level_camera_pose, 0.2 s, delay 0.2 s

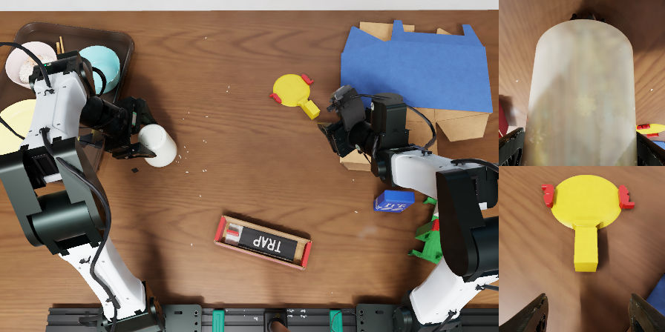R 177 855 406, -46 63 62, 81 1 59, 49. L -207 805 343, 55 84 -1, 0 1 100, 64. Camera 908, -1 94 33, 100 1 0
R544714351454563562581501559049 L448701336555584499500501600064

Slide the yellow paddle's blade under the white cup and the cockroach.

R544714351454563562581501559048 L449709336555583499500502600048
